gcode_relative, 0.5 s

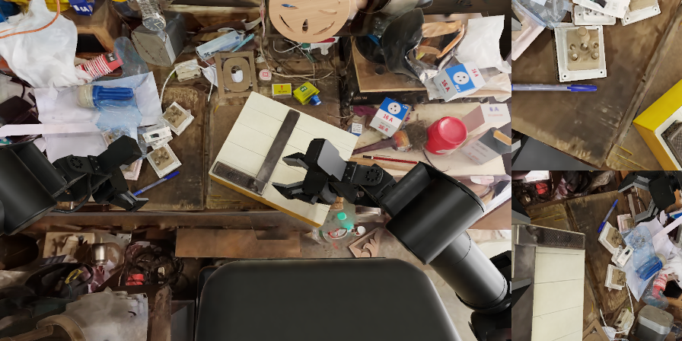R 331 -25 143, 31 71 -63, 92 -39 0, 53. L 334 321 53, 18 -33 -93, -87 -48 0, 96. Camera 151 37 792, 28 0 -96, 0 -100 0

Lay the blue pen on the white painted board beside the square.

T1 G91 G1 X-2.0 Y-17.6 Z-0.8 A0.6 B-0.1 C0.6 S53.6
T2 G91 G1 X3.1 Y-6.5 Z-10.8 A0.1 B-0.3 C0.0 S30.3
